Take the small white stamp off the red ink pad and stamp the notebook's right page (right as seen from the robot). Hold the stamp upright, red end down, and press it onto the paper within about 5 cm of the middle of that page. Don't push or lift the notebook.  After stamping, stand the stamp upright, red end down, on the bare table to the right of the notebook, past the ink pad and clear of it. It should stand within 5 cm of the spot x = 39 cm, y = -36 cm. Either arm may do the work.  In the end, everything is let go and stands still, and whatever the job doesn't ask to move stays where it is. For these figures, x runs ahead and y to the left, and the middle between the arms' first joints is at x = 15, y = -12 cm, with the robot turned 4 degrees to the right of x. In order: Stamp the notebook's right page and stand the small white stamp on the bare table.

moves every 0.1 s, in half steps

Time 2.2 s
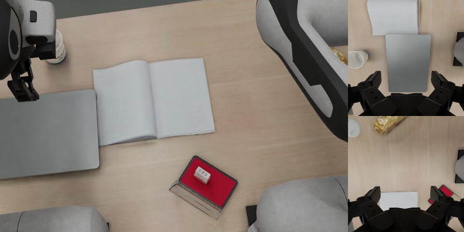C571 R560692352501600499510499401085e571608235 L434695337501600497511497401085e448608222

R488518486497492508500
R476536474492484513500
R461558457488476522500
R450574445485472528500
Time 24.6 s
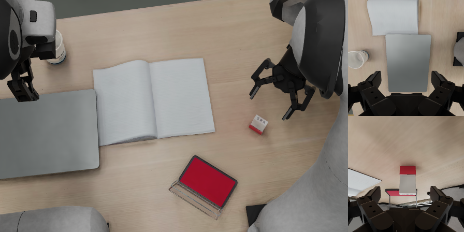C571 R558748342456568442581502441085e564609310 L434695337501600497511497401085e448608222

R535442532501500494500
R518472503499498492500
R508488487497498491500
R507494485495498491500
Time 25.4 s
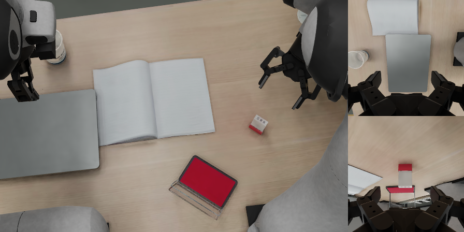C571 R562743345458569441581499441085e566608308 L434695337501600497511497401085e448608222

R496494497
R498496500
hold
hold
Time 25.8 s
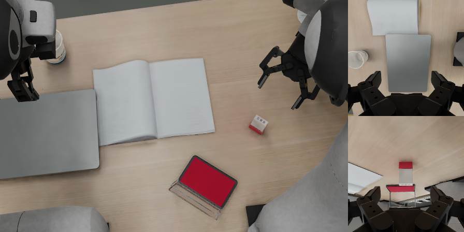C571 R561742345457569442581500441085e566607306 L434695337501600497511497401085e448608222

R504504501
R504504501
R504504503
R504504503
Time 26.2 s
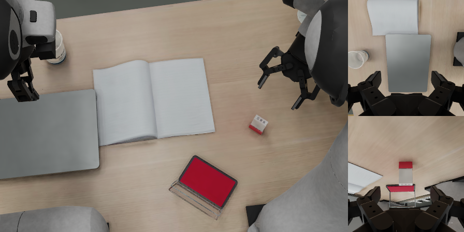C571 R561742344457569442581500441085e566607306 L434695337501600497511497401085e448608222

R504504503
R504504503
R502504500
hold
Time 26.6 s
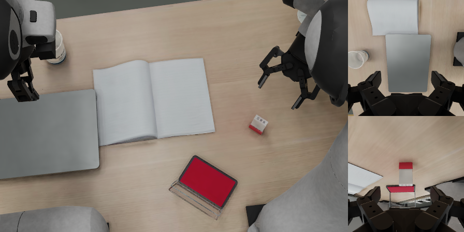C571 R562742345458570442581500441085e566607306 L434695337501600497511497401085e448608222

hold
hold
hold
hold
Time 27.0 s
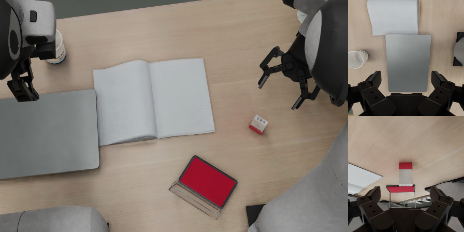C571 R562742345458570442581500441085e566607306 L434695337501600497511497401085e448608222

done
